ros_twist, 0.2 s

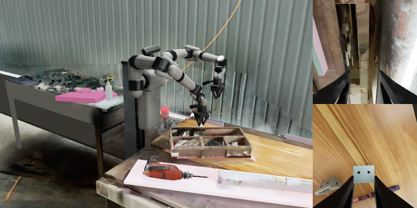R 399 17 57, -1 1 -100, 53 84 0, 27. L 399 303 158, 5 0 -100, 8 100 1, 39. Base. Camera 1028 -1626 827, -47 81 -34, 86 50 0

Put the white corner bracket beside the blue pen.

right_twist: {linear: {x: 0.005, y: -0.005, z: -0.037}, angular: {x: 0.00, y: -0.01, z: -0.04}}
right_gripper: {position: 0.039}
left_twist: {linear: {x: 0.000, y: 0.000, z: 0.000}, angular: {x: 0.00, y: 0.00, z: 0.00}}
left_gripper: {position: 0.040}
cmd_vel: {linear: {x: 0.000, y: 0.000}, angular: {z: 0.00}}
